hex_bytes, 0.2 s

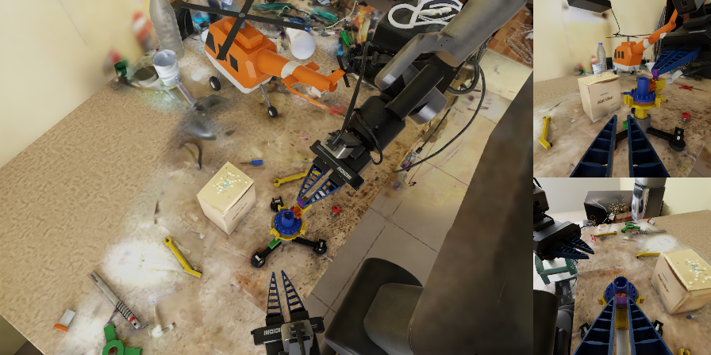R 75 585 273, -66 48 -58, -66 -1 75, 13. L 23 619 127, -18 0 98, 98 0 18, 13. Camera 733, 0 88 48, 100 0 0

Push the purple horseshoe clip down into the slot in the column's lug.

7D87F8813800800800FFF800800800800800800DEE
